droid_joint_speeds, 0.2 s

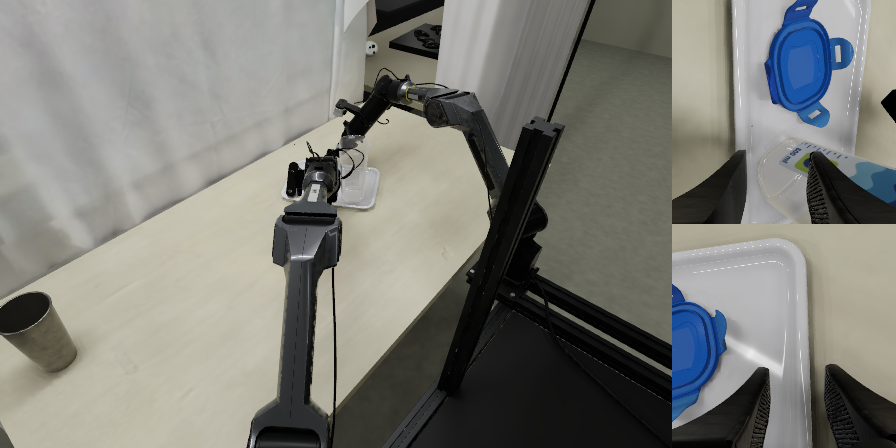R joints -22 145 -123 38 63 -65, 559 -370 62, 39 44 -81, 54 -82 -19, 29. L joints -50 148 -127 -3 29 -82, 434 -198 77, 45 -53 -72, 39 -61 69, 29. Camera -175 397 715, 52 -53 -67, -72 -70 0

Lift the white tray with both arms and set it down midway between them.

[0.03, 0.03, 0.22, 0.10, -0.22, -0.17, 0.71, 0.02, 0.33, -0.42, -0.07, 0.10, 0.08, 0.69]
